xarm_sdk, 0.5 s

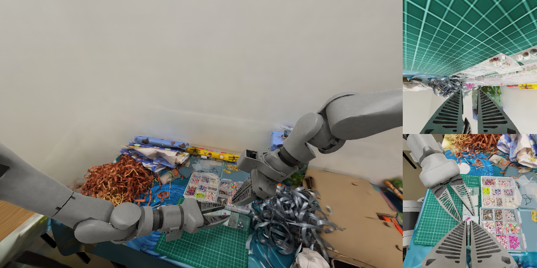R 386 -97 125, 10 43 -90, 98 -21 0, 6. L 387 -62 59, 33 -86 -39, 93 36 0, 33. Base. Camera 44 24 622, 84 -1 -54, -1 -100 0
right.set_servo_cartesian([386.3, -97.3, 125.0, 179.8, -26.0, 77.8])
right.set_gripper_position(41)
left.set_servo_cartesian([386.8, -61.5, 58.6, -179.6, 66.9, 111.2])
left.set_gripper_position(233)
base.move(0.0, 0.0, 0.0)

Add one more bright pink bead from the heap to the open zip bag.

right.set_servo_cartesian([386.2, -106.4, 131.2, 179.8, -25.9, 77.8])
right.set_gripper_position(40)
left.set_servo_cartesian([396.3, -37.8, 58.1, -179.3, 59.0, 116.8])
left.set_gripper_position(210)
